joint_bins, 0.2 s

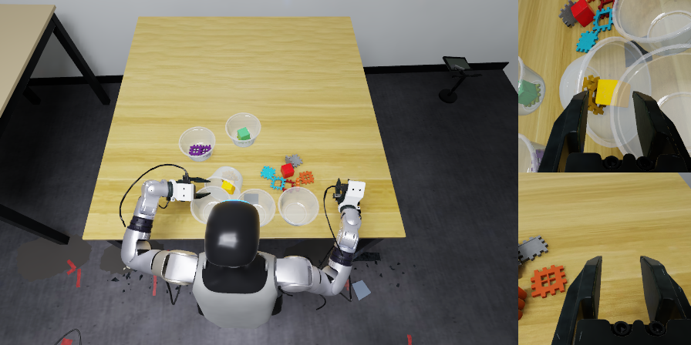R joints -11 -40 -36 -16 37 46 14, 330 -334 132, 96 -5 -27, -6 -100 -1, 29. L joints -27 62 5 -10 -23 -2 -73, 275 127 152, 31 -81 -49, -85 -1 -52, 35. Camera -119 -49 1028, 46 1 -89, 4 -100 1

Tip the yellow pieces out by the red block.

128 128 128 128 128 128 128 95 119 124 114 127 150 93 141 113
